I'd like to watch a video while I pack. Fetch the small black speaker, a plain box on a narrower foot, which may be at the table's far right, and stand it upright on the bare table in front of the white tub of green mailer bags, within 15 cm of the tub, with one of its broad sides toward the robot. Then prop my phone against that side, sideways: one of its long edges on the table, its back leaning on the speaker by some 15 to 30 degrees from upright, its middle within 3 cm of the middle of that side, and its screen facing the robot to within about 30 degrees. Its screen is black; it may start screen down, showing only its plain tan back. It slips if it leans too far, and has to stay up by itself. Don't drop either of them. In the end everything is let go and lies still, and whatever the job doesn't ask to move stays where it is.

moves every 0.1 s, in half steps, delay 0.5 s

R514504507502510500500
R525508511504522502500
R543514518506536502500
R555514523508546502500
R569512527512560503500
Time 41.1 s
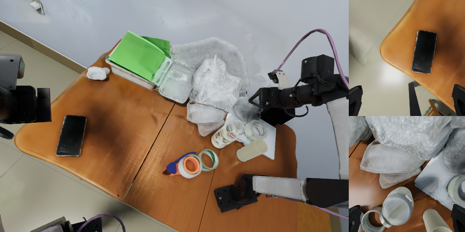C554 R618606355488589544597501524090 L447608310490591541597499525090

R578510534516568503500
R586512536518576503500
R590512538518580503500
R594512541520582503500
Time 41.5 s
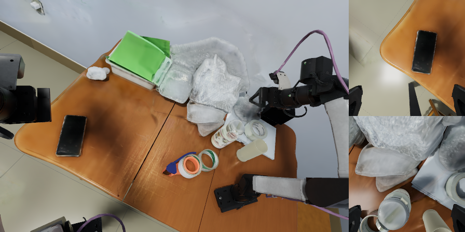C554 R622608357492589545599502514090 L447608310490591541597499525090

R596514545518584503500
R598522545518586503500
R598524543518586503500
R600522539518586503500
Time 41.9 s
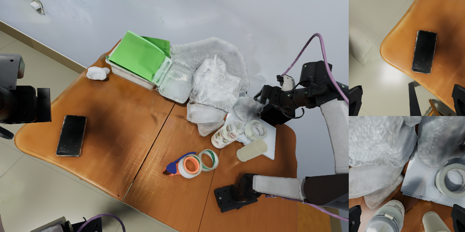C554 R633612361506587549598503483090 L447608310490591541597499525090

R600518537518586503500
R602516537518588501500
R602506539522588499500
R602500539522588497500
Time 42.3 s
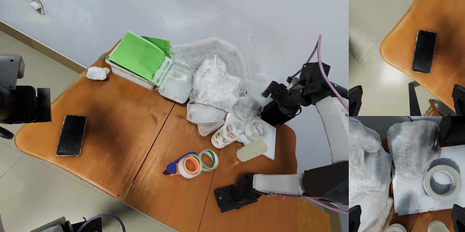C554 R646615368524584548584506446090 L447608310490591541597499525090

R602502535522588497500
R601504531520588497500
R597510523518588499500
R595516517514586499500
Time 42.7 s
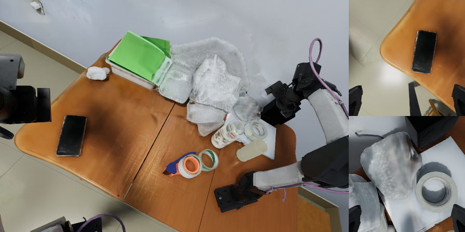C554 R660622374540584538556510418090 L447608310490591541597499525090

R593520513510582498500
R588530510506574498500
R582536510504566500500
R570538505500552500500
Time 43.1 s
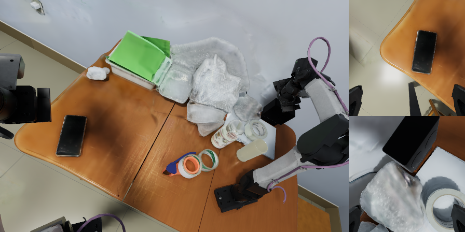C554 R675624382553581527519519404090 L447608310490591541597499525090

R562536503498542500500
R548534498494528498500
R540532498492520498500
R525524489490512498500
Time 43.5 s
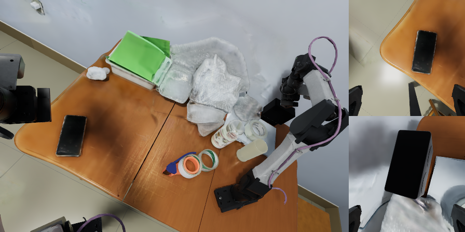C554 R689628390559580513482528405090 L447608310490591541597499525090

R517514485490508498500
R511508479488506497500
R509504480490506496500
R509504480490506496500
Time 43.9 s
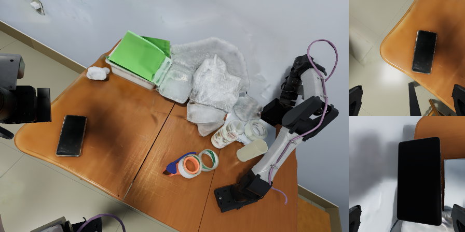C554 R699634395559580505465531412090 L447608310490591541597499525090

R511506481490506496500
R509506484492504498500
R507506488494504498500
R504502494
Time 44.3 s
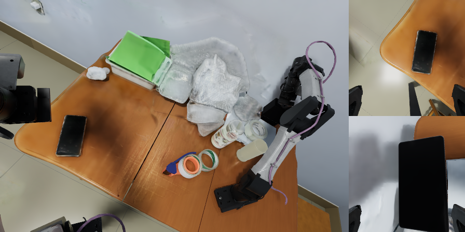C554 R700636396559581504463531412090 L447608310490591541597499525090

hold
hold
hold
hold
